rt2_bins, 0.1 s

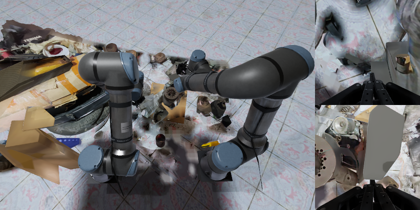R 512 -198 277, 5 7 -100, 78 -63 0, 0. L 479 169 101, -17 14 -98, 44 -87 -20, 0. Camera -175 -6 1206, 51 1 -86, -1 -100 -2

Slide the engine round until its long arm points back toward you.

0 130 128 128 128 128 130 254 126 127 128 128 128 131 255
